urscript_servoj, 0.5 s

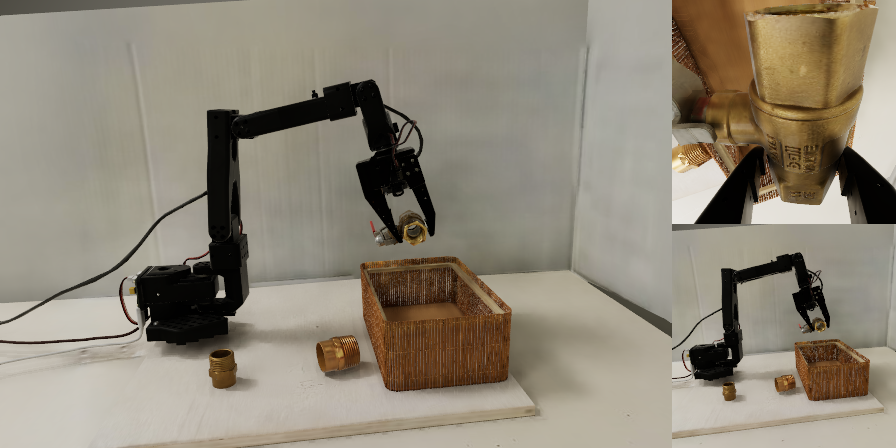R joints 5 4 -14 85 3, 243 -30 124, 22 -5 -97, 97 -9 23, 28. Camera 150 -634 272, 1 98 -22, 100 -3 -6
servoj([0.0846, 0.0777, -0.2509, 1.4908, 0.0532])
rq_move(193)

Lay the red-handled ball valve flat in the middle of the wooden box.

servoj([0.3230, 0.4118, -0.5718, 1.5287, 0.2381])
rq_move(255)
